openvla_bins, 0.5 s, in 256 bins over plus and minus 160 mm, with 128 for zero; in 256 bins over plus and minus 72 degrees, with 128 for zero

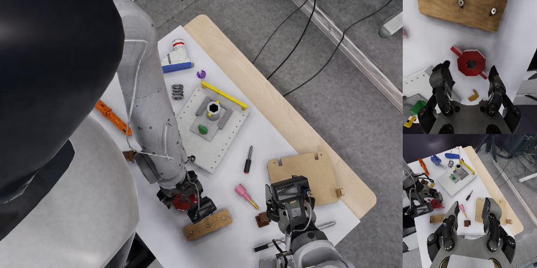R 176 114 880, -22 -65 72, 97 -25 7, 54. L -53 168 1073, 15 47 87, -82 56 -16, 81. Camera 1115, 0 -26 -96

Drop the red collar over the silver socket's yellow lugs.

128 128 128 128 128 128 115 131 135 141 128 128 128 84
